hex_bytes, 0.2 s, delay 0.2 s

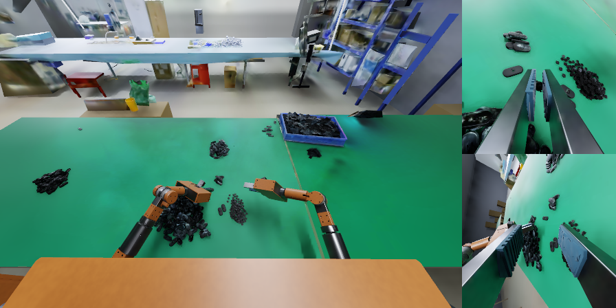R 91 653 406, -75 48 45, 58 80 12, 41. L -118 746 438, 54 72 43, 78 -24 -58, 7. Base. Camera 835, 0 72 69, 100 0 0

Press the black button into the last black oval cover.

8238027C57AD8207228BA7FA7BF8248887C181CF74800800800
